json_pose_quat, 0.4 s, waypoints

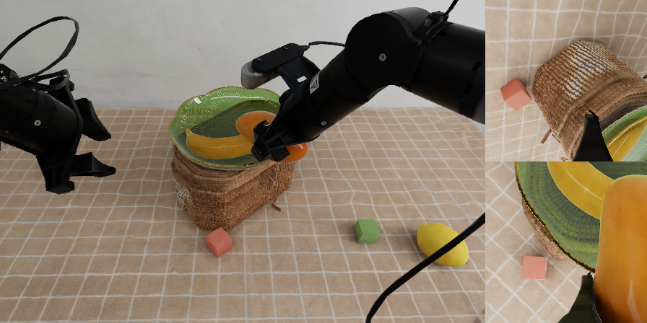R 370 -26 233, 43 36 -83, 68 -73 3, 62. L 330 221 243, 47 -21 -86, 88 20 43, 48. Camera 15 27 516, 74 -1 -67, 0 -100 1
{"right": {"position": [0.370, -0.026, 0.233], "rotation": [0.091, -0.888, -0.356, -0.276], "gripper": 0.062}, "left": {"position": [0.330, 0.221, 0.243], "rotation": [0.256, 0.628, 0.731, 0.076], "gripper": 0.048}}

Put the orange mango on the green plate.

{"right": {"position": [0.459, 0.038, 0.242], "rotation": [0.108, -0.859, -0.377, -0.329], "gripper": 0.021}, "left": {"position": [0.295, 0.262, 0.228], "rotation": [0.232, 0.626, 0.733, 0.134]}}
